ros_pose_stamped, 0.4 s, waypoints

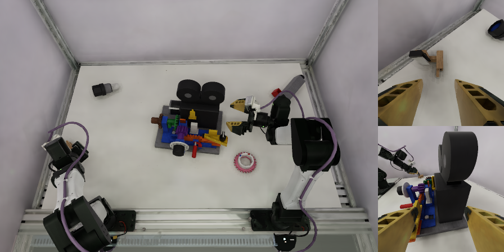R 364 -149 133, 27 96 -9, 96 -28 -5, 79. L 233 462 72, 58 41 -70, 68 -72 14, 55. Camera -159 -4 966, 49 2 -87, 0 -100 -2
right_pose: {position: {x: 0.3637, y: -0.1489, z: 0.1333}, orientation: {x: -0.599, y: -0.430, z: -0.530, w: 0.419}}
right_gripper: {position: 0.0792}
left_pose: {position: {x: 0.2329, y: 0.4618, z: 0.0723}, orientation: {x: -0.848, y: -0.362, z: -0.379, w: 0.081}}
left_gripper: {position: 0.0549}

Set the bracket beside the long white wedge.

right_pose: {position: {x: 0.3635, y: -0.1488, z: 0.1333}, orientation: {x: -0.599, y: -0.430, z: -0.529, w: 0.419}}
right_gripper: {position: 0.0796}
left_pose: {position: {x: 0.2545, y: 0.4757, z: 0.0688}, orientation: {x: -0.836, y: -0.359, z: -0.406, w: 0.083}}
left_gripper: {position: 0.0359}
